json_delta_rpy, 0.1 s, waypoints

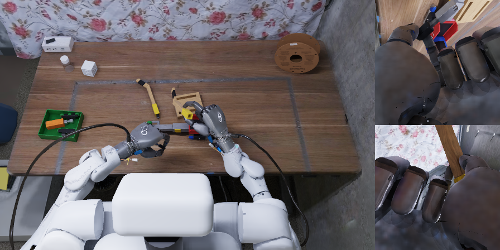R 456 -19 267, 44 89 -14, -67 23 -70, 12, tips -49 -153 231, -48 -175 232, -23 -145 131, -4 -146 130, 13 -153 123. L 350 53 173, 14 -28 -95, 90 -37 24, 9, tips -54 163 214, -56 181 214, -29 158 121, -10 158 117, 5 162 110. Camera -166 -42 1252, 50 1 -87, 1 -100 0

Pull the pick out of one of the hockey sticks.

{"right": {"position": {"x": -1.1, "y": 0.9, "z": -0.1}, "rotation": {"roll": -0.9, "pitch": -0.2, "yaw": -0.3}, "grip": 0.00, "thumb": {"thumb_x": 0.0, "thumb_y": 0.1, "thumb_z": 0.0}, "index": {"index_x": 0.0, "index_y": 0.1, "index_z": 0.0}, "little": {"little_x": -0.1, "little_y": -0.1, "little_z": -0.1}}, "left": {"position": {"x": 6.6, "y": 6.1, "z": -15.3}, "rotation": {"roll": 1.9, "pitch": 0.6, "yaw": 0.3}, "grip": 0.00, "ring": {"ring_x": 0.0, "ring_y": 0.1, "ring_z": -0.1}}}
